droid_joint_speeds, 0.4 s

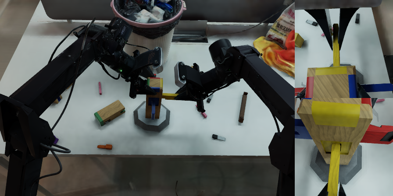R joints 13 122 110 -62 -44 -71, 429 -72 137, -1 71 -71, 100 1 0, 9. L joints -24 128 128 -67 39 59, 428 10 185, 1 -71 -71, -100 -2 0, 48. Camera -2 12 716, 58 2 -81, 6 -100 2

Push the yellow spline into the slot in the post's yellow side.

[0.02, 0.01, 0.02, 0.01, 0.01, 0.03, 1.00, 0.00, 0.00, 0.00, 0.00, 0.00, 0.00, 0.62]
